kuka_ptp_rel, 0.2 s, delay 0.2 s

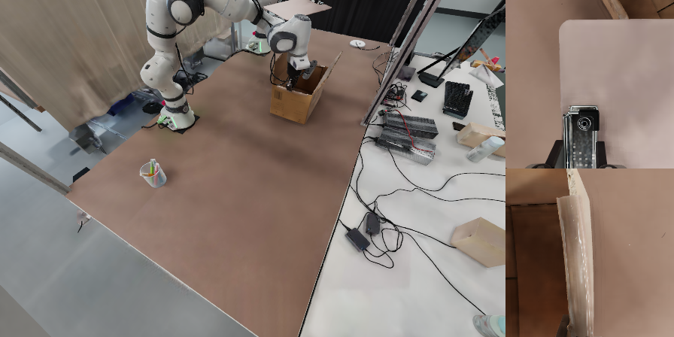R joints 12 21 20 -105 -8 126 36, 548 -201 188, 0 2 -100, 0 -100 -2, 8. L joints -13 -1 -18 -91 1 89 -2, 475 259 476, 0 0 -100, -48 -88 0, 26. Camera 846 -1152 849, -29 50 -82, 87 49 -1

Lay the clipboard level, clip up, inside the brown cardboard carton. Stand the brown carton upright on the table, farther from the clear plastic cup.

R: PTP_REL {A1 0.10, A2 0.14, A3 -0.08, A4 0.31, A5 0.00, A6 -0.36, A7 0.11}
R: GRIP(0.0)
L: PTP_REL {A1 0.10, A2 -0.54, A3 0.04, A4 -0.64, A5 -0.30, A6 0.23, A7 0.10}
L: GRIP(0.1)
